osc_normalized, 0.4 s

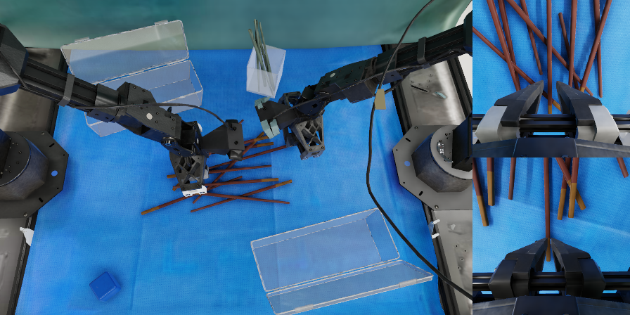R 77 -135 19, -5 23 -97, 96 27 2, 0. L 4 70 26, 2 -19 -98, -100 -8 -1, 18. Camera -316 4 798, 42 -2 -91, -2 -100 1

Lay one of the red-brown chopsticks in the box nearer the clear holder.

[-0.004, 0.000, 0.000, 0.000, 0.000, 0.000, 1.00, 0.000, -0.007, -0.001, 0.000, 0.000, 0.000, 0.38]
